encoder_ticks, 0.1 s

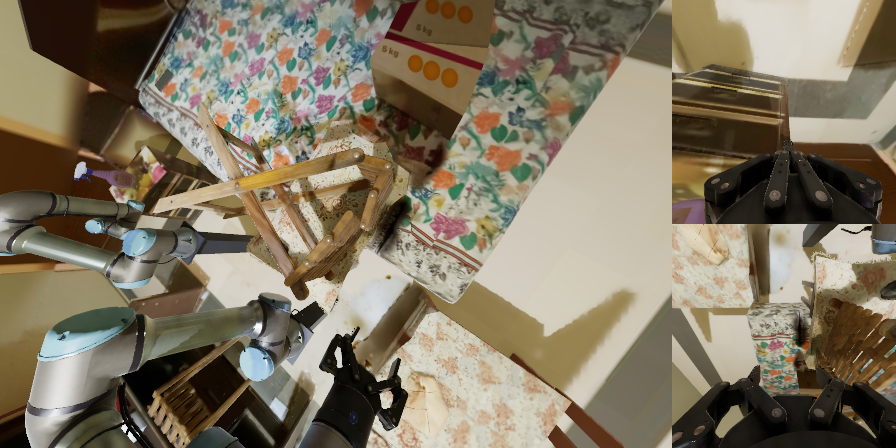R joints 23 -114 104 -92 -64 -62, 372 -584 1004, 47 2 -88, 2 100 3, 87. L joints 187 -36 119 -206 -94 6, -190 950 463, -1 55 -84, -100 -2 0, 0. Camera 555 -513 1458, -6 28 -96, 54 -80 -27
2310,754,3235,999,1320,1346,87,4175,1635,3403,-298,979,2113,0

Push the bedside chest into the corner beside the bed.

2310,754,3235,999,1320,1346,87,4176,1632,3396,-289,978,2114,0
